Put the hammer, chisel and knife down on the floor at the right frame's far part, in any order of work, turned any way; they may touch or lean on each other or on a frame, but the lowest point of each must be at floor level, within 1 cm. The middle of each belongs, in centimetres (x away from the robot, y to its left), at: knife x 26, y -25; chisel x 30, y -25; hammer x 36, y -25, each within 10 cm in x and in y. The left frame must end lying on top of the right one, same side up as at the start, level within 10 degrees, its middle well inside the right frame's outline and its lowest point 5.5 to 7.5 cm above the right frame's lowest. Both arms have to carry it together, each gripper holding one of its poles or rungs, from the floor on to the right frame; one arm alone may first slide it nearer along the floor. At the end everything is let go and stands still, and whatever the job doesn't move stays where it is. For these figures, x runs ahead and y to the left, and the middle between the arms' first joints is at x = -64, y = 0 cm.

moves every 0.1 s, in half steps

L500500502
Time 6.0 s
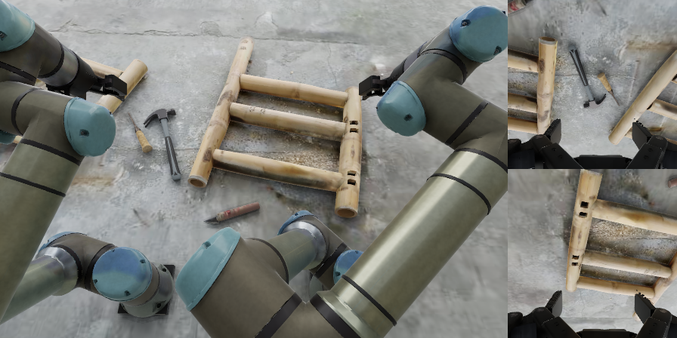C559 R577630382500587548400499502087 L410634382501589545400501499087

L498498506500502502500
L495498512498506504500
L492496521497510508500
L490494527497514508500
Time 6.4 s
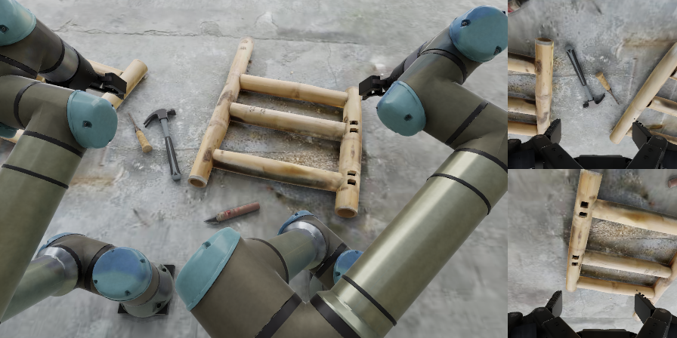C559 R577630382500587548400499502087 L409634384500590544400499502087

L489494533495516510500
L485494539495518512500
L482496548493522515500
L476498552493524517500
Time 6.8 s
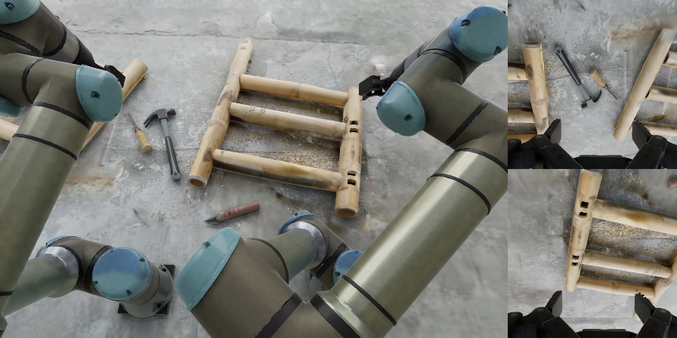C559 R577630382500587548400499502087 L406633392498591541402490516087

L472500558491526517500
L467504563491528517500
L461508569489532517500
L457514572489534517500
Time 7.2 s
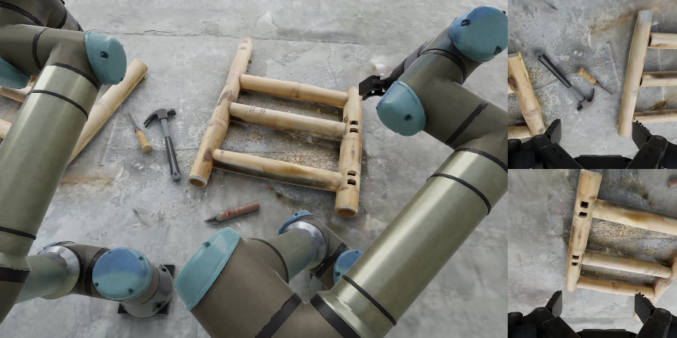C559 R577630382500587548400499502087 L400634403495593536408481535087

L452518576487536517500
L444524579487536517500
L438530581485538515500
L432538580485538515500
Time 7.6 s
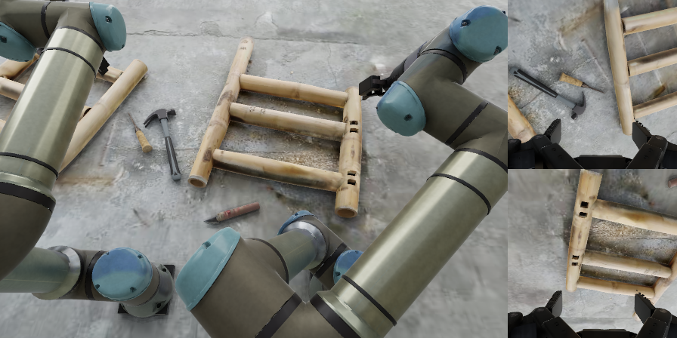C559 R577630382500587548400499502087 L389639418492595529422476558087

L424544578485540513500
L418552577485540511500
L414558575485542509500
L409566571485542509500
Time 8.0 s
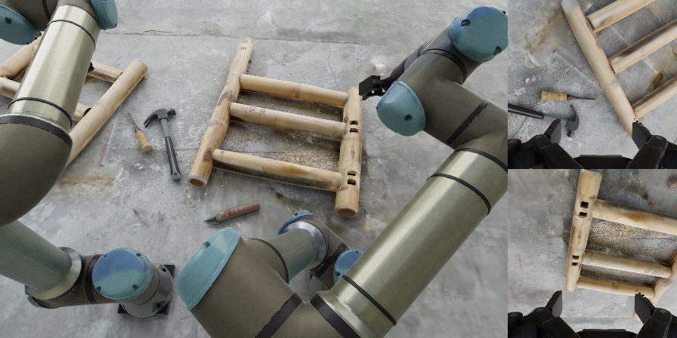C559 R577630382500587548400499502087 L374649432492597521442478578087

L405572566485542509500
L398576560485542507500
L396580554486542505500
L395586546486540503500
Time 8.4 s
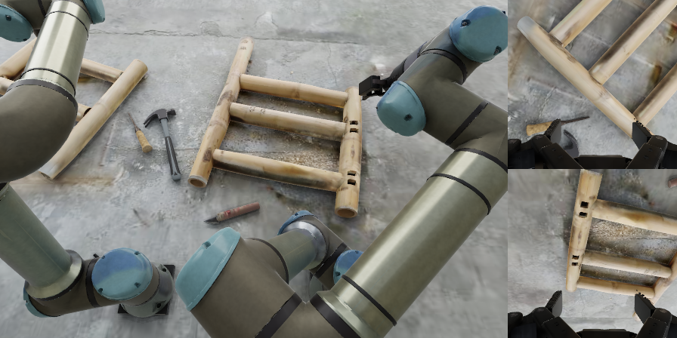C559 R577630382500587548400499502087 L356663442492599514466484593087

L397590540486540501500
L396592534488538501500
L398592526488538499500
L401592520490534499500
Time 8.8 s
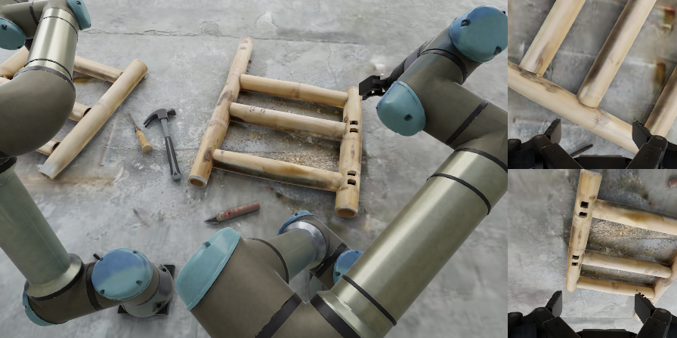C559 R577630382500587548400499502087 L337679448495600508490492599087

L407590513490534499500
L412588507492530499500
L418582504494530496500
L424578500494526496500
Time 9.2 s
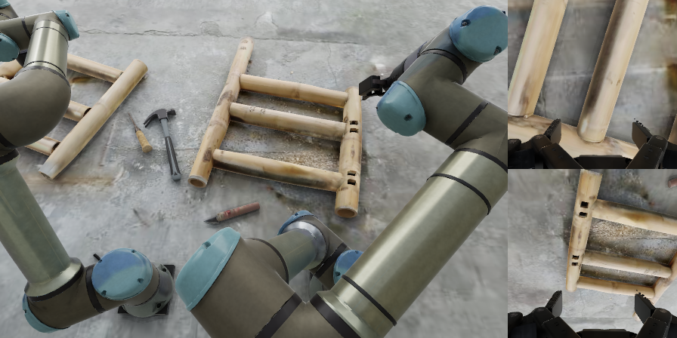C559 R577630382500587548400499502087 L321695449497600503510497599087

L434572497494524496500
L442564497496520496500
L452554496496516496500
L461544495498512498500
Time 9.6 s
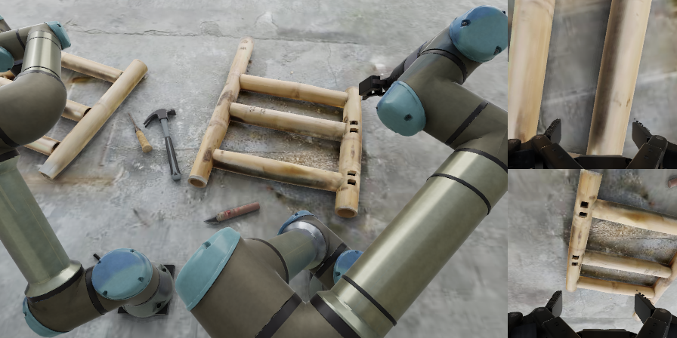C559 R577630382500587548400499502087 L311706449500600501522500598087

L472532496498510498500
L482520497500506500500
L492510499
L498504500
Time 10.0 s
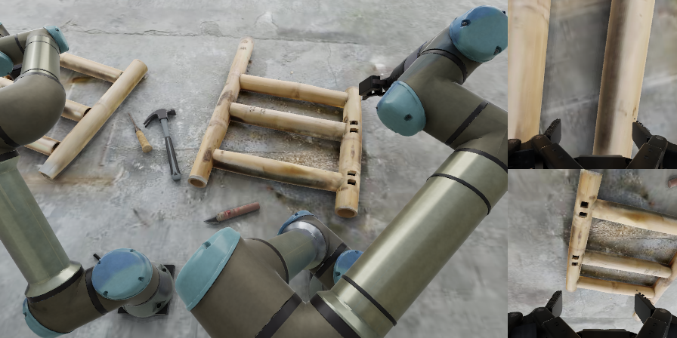C559 R577630382500587548400499502087 L308710448500600500525500597087

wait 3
R496504502500498500500
R487518509498490498500
R472540520494478496500
R454562532489464493500
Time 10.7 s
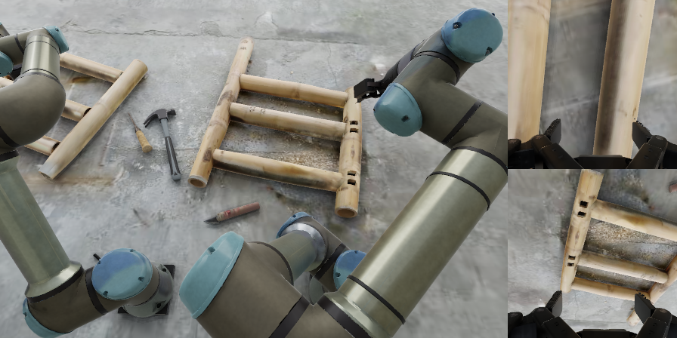C559 R574634384497589546400500493087 L308710448500600500525500597087

R435582537487454491500
R413600539487444489500
R392616535485436489500
R372628526485430485500
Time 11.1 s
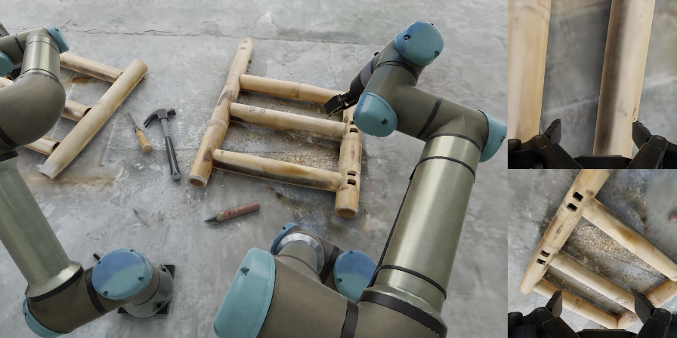C559 R557653391488593536410505457087 L308710448500600500525500597087

R354640511483424483500
R341648492484420481500
R335652471484416481500
R333652449486416481500
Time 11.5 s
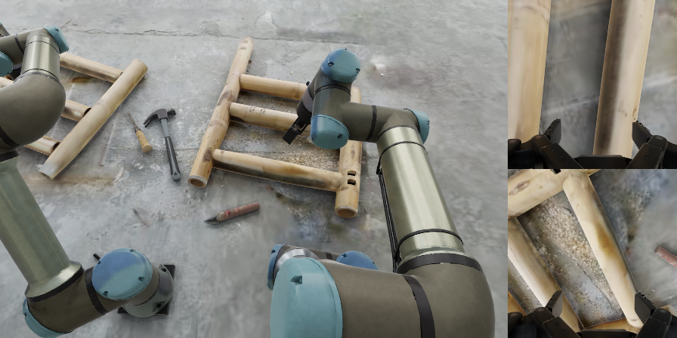C559 R528680389485597519443508418087 L308710448500600500525500597087

R340650426486416481500
R352644407488418481500
R369634392490420481500
R391620386493426483500
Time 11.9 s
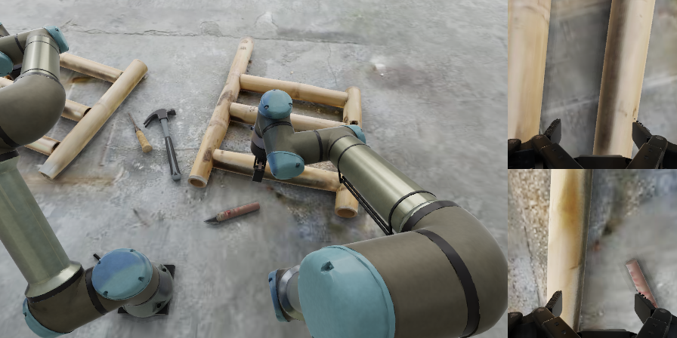C559 R502706372491599506493505400087 L308710448500600500525500597087

R411606387493434485500
R432590397495444486500
R451572410497452488500
R468552430497464490500
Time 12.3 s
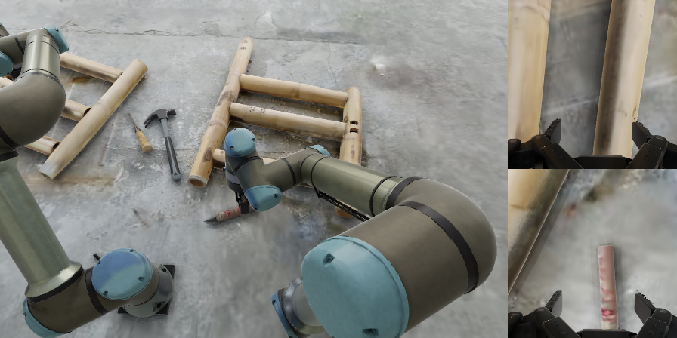C559 R490722354498600501528501404087 L308710448500600500525500597087

R483530457498478494500
R492514481498492498500
R498504494
hold
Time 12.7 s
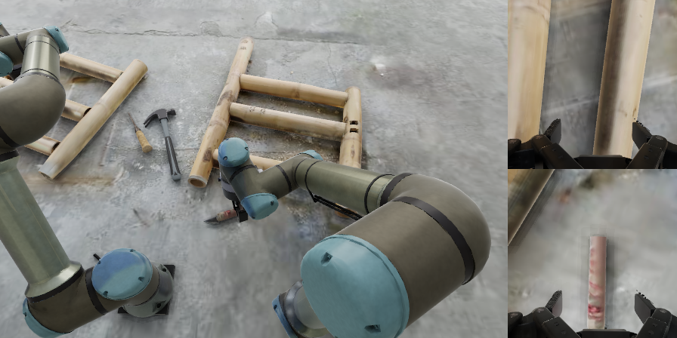C559 R488724350500600500534500406087 L308710448500600500525500597087

hold
hold
R498508498500500500466
R496514498500502500466
R496520496500502500467
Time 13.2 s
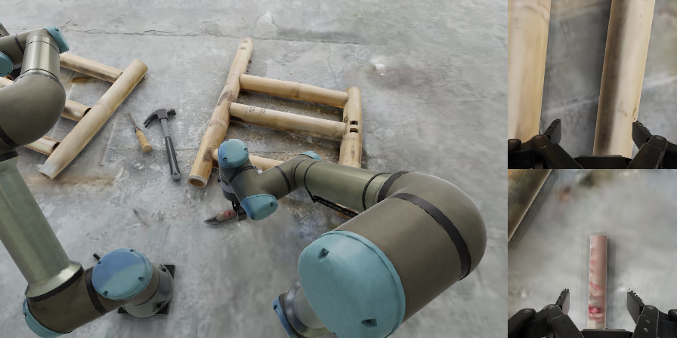C559 R488726350500600500534500406065 L308710448500600500525500597087

R496520496500502500481
R498520496
R498520498
R500518498
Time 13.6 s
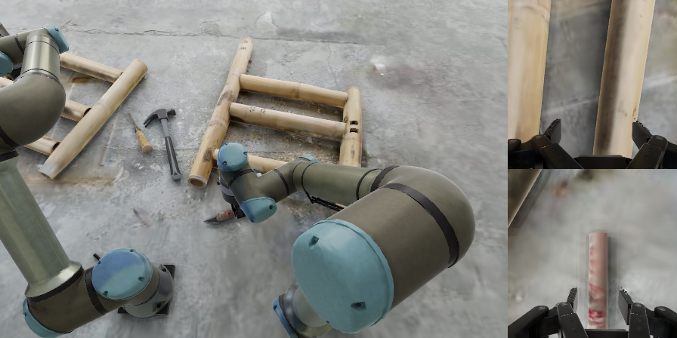C559 R487729350500600500533500406053 L308710448500600500525500597087

R500520498
R500520498
R500520498
R500516498
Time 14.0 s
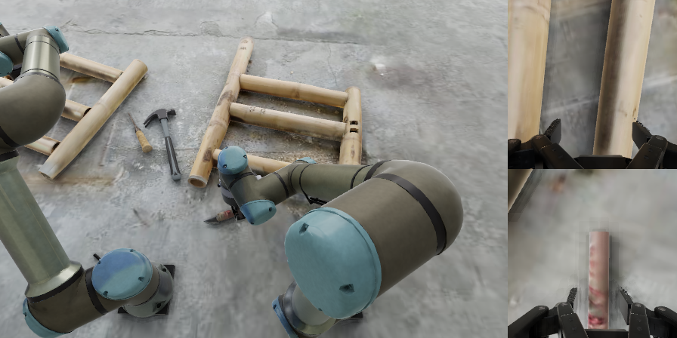C559 R487733350500600500533500406053 L308710448500600500525500597087

R500512498
R500506498
hold
R500500498500500500460
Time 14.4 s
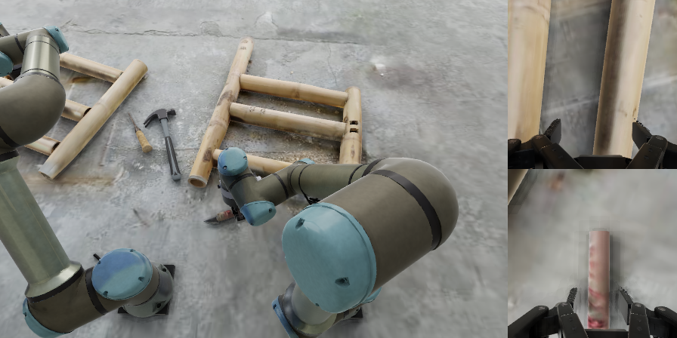C559 R487734350500600500533500406053 L308710448500600500525500597087

R500500498500500500460
R500500500500500500460
R500500500500500500461
R500500500500500500474
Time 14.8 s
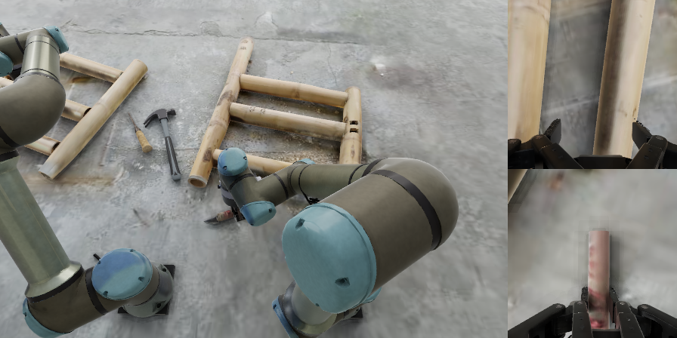C559 R487734349500600500533500406026 L308710448500600500525500597087

R500500500500500500474
R500500500500500500474
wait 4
R500488500
R500476500
R498466502
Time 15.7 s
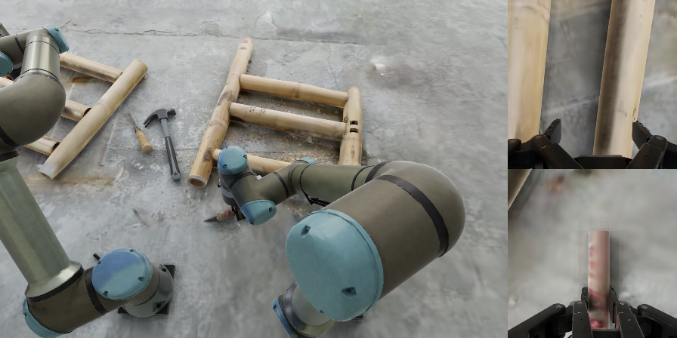C559 R487731349500600500533500406026 L308710448500600500525500597087

R498466502
R498466502
R500468502
R500468502
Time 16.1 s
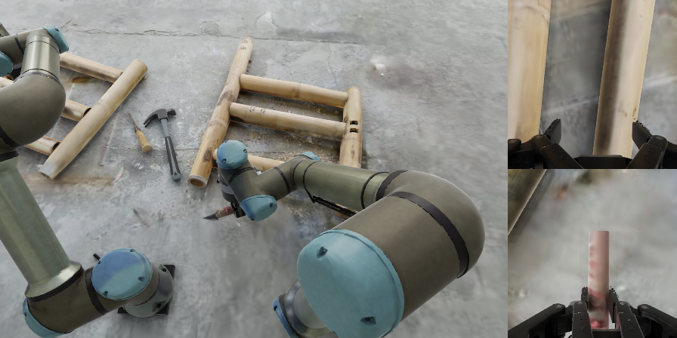C559 R487726349500600500533500406026 L308710448500600500525500597087

R500466502
R498466502
R498466502
R498466502
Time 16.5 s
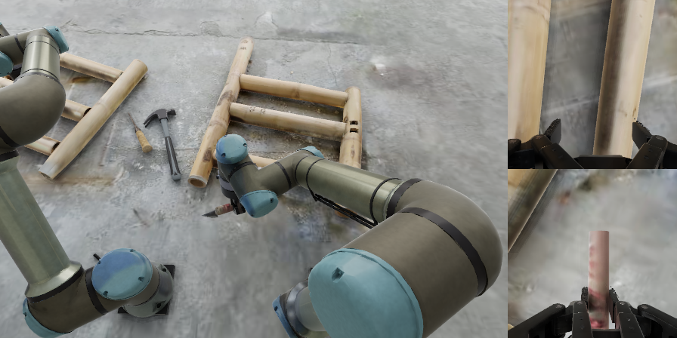C559 R487720349500600500533500406026 L308710448500600500525500597087

R500466502
R500480502
R500492502
hold
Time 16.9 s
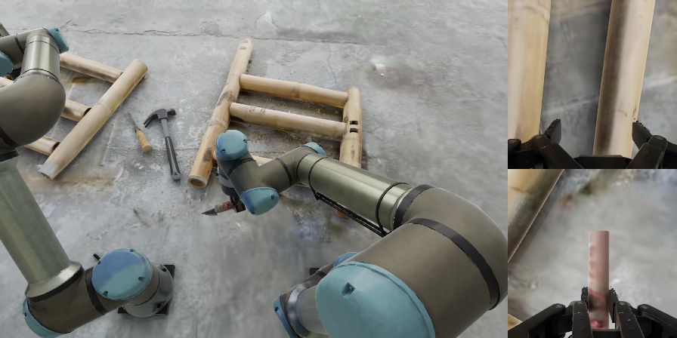C559 R487716349500600500533500406026 L308710448500600500525500597087

hold
R499498508
R494492529502506500490
R493484561502512500490
R491476595502518498490
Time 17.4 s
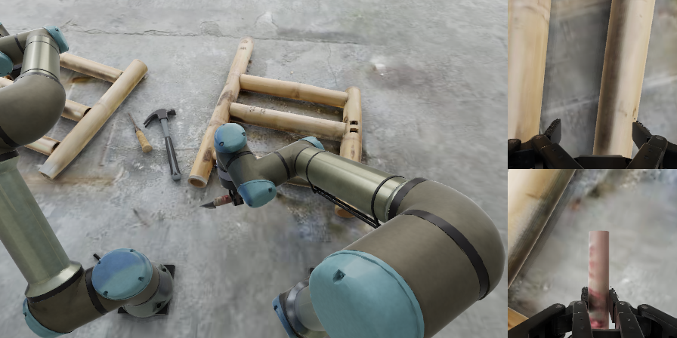C559 R486714356500600501529501404026 L308710448500600500525500597087

R492470625502524498490
R496466651502528498490
R504464674502534500490
R515464695502536500490
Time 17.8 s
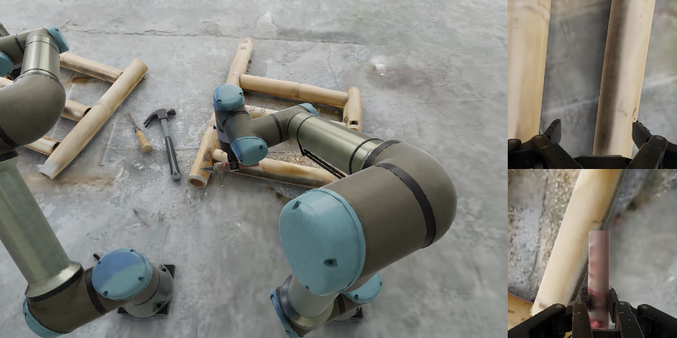C559 R486708385501600502511502401026 L308710448500600500525500597087

R529468712504540500490
R548474725504542498490
R566480732504544498490
R586486732504546498490
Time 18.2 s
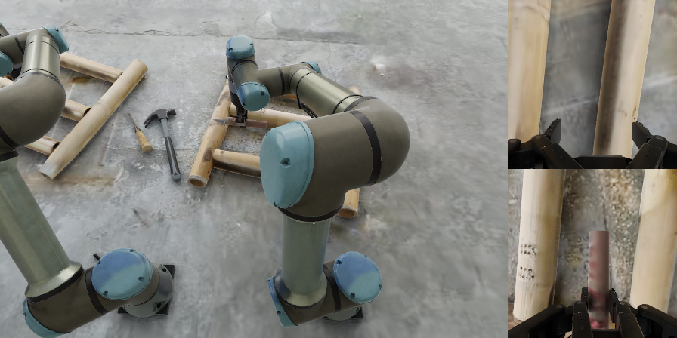C559 R495703427502600504484505401026 L308710448500600500525500597087

R604494727504546498490
R623504717504548498490
R639512706504546498490
R651518691504546500490
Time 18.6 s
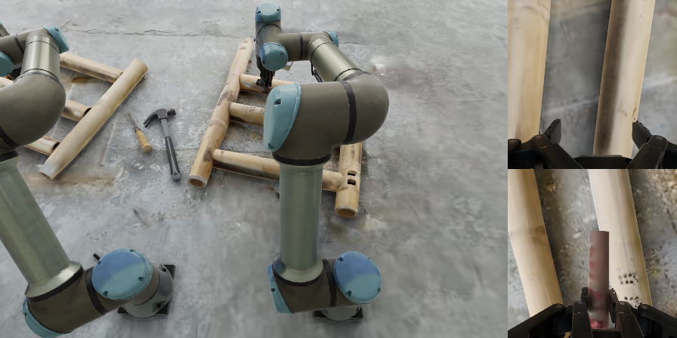C559 R517703467505600506455508411026 L308710448500600500525500597087

R658522670504544500490
R660528648504542498490
R658532624502538498490
R653534604502536498490
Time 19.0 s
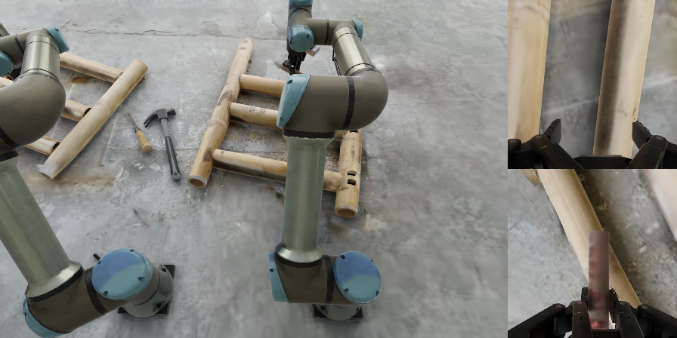C559 R546707494508599507434510426026 L308710448500600500525500597087

R641532583502532500490
R621530565502528498490
R600526546502522498490
R575522532502516498490
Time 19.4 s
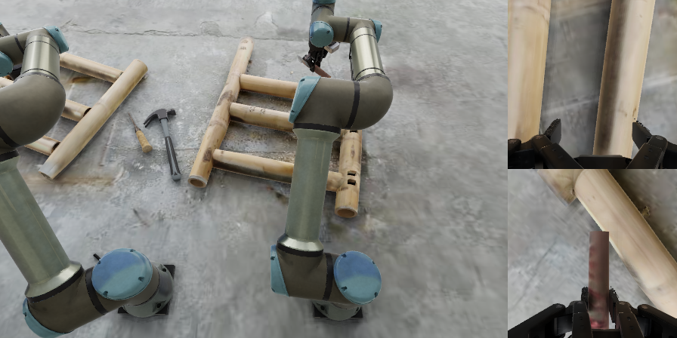C559 R568712505510599507422512438026 L308710448500600500525500597087

R548514518500510500490
R521508506
R506504502
hold
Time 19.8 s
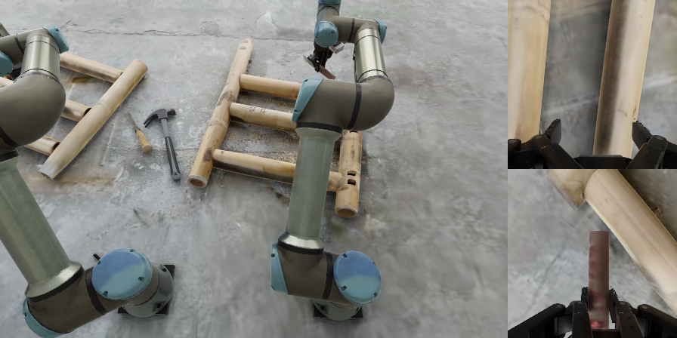C559 R572713507510599507420512441026 L308710448500600500525500597087

hold
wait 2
R500512502
R500524504
R500532506
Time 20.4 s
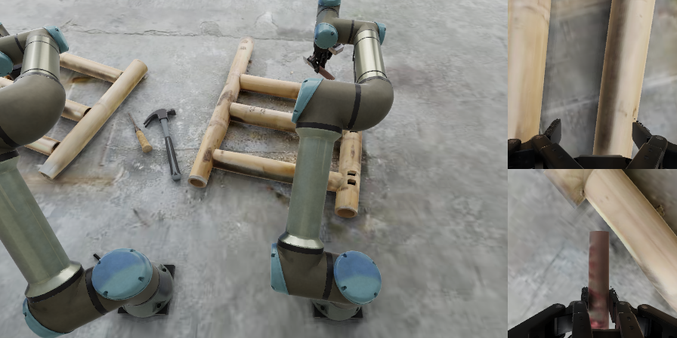C559 R572716507510599507420512441026 L308710448500600500525500597087

R500530506
R500530506
R500532506
R499532508
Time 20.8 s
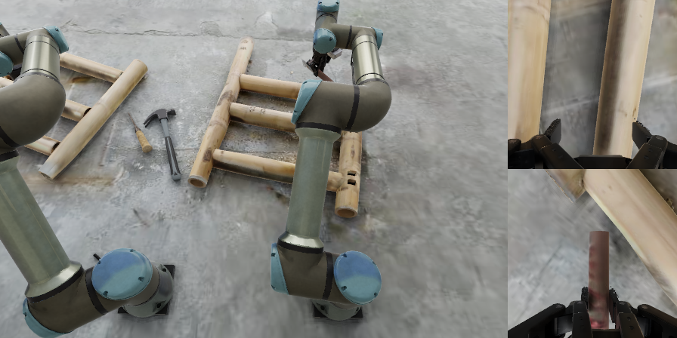C559 R572721509510599507420512441026 L308710448500600500525500597087

R498528506
R498530504
R498528502
R498534500
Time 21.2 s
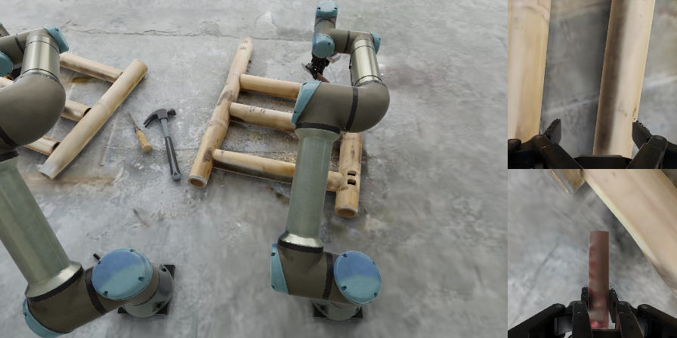C559 R572727509510599507420512441026 L308710448500600500525500597087

R498536498
R498528500
R498520500
R498514500
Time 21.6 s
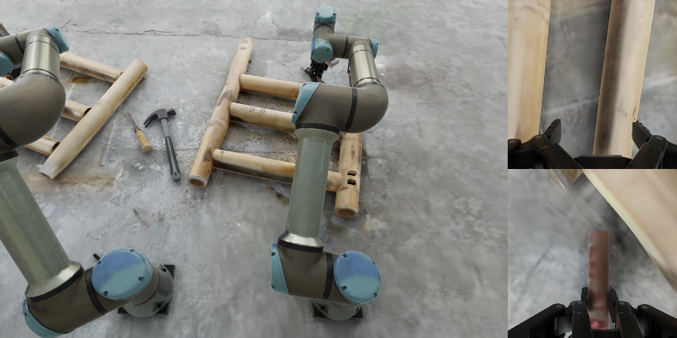C559 R572731509510599507420512441026 L308710448500600500525500597087

R498510500
R498512498
R498508498
R498508500
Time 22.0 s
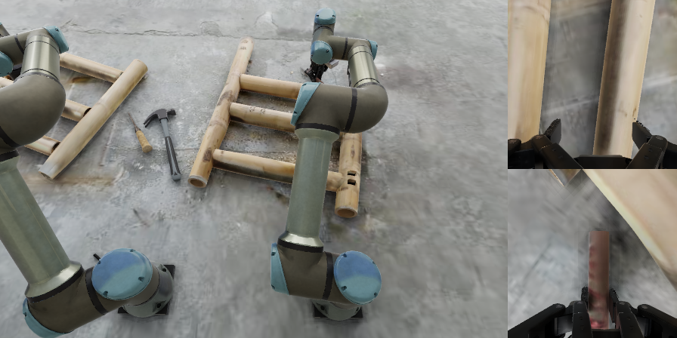C559 R572733509510599507420512441026 L308710448500600500525500597087

R498504500500498500527
R498504500500498500528
R498500500502500500527
R498498500502500500521
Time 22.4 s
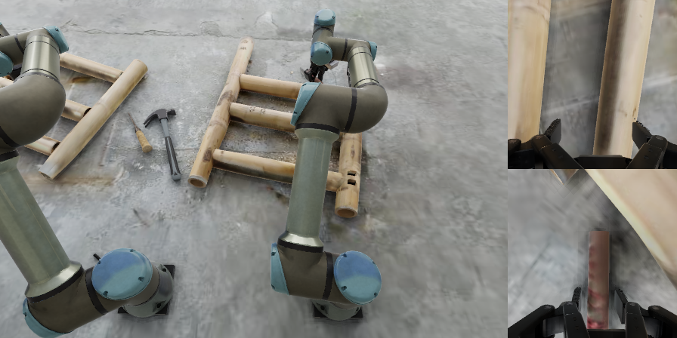C559 R572734509510599507421512441049 L308710448500600500525500597087

R498496500500500500510
R500494500
R500498500
R500506498
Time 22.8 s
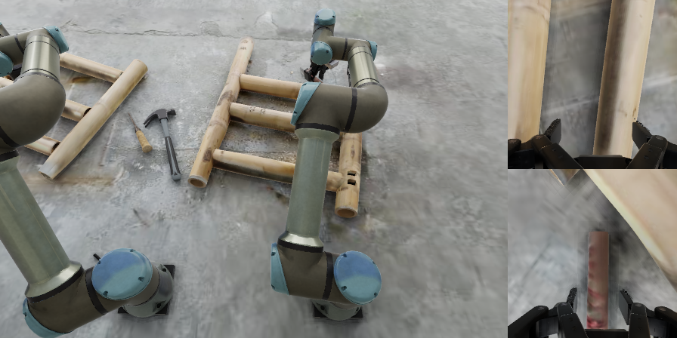C559 R572733509510599507421512440054 L308710448500600500525500597087

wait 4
R500490498
R500478498
R500466498
R500466500
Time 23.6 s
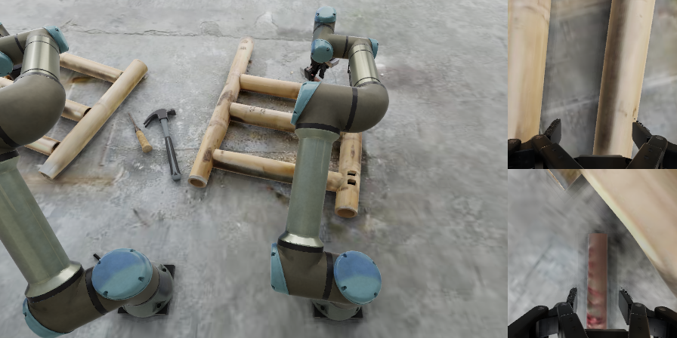C559 R572730509510599506421512440054 L308710448500600500525500597087

R500466498
R500464498
R500460498
R500468498
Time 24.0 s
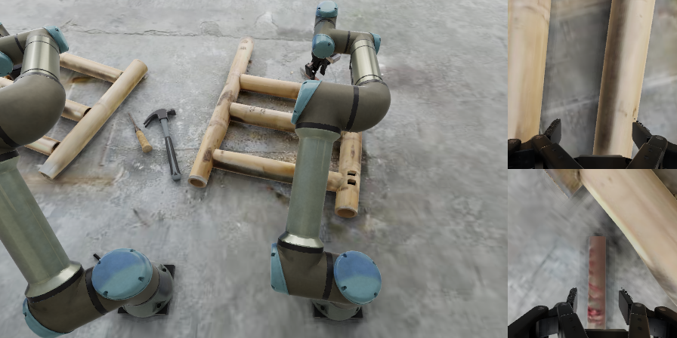C559 R572725508510599506421512440054 L308710448500600500525500597087

R500466498
R502464498
R502462498
R502466500
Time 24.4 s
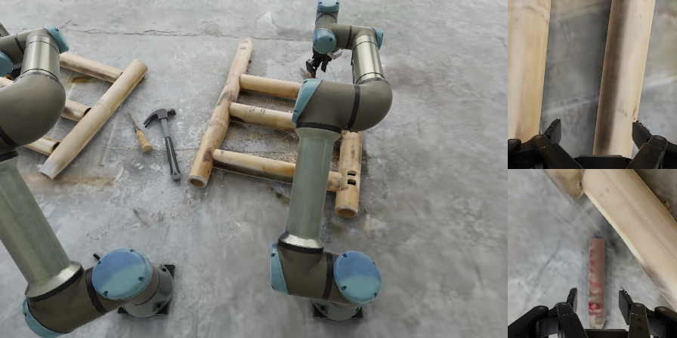C559 R572720507510599506421512440054 L308710448500600500525500597087

R502466498
R502464498
R502460498
R502468500
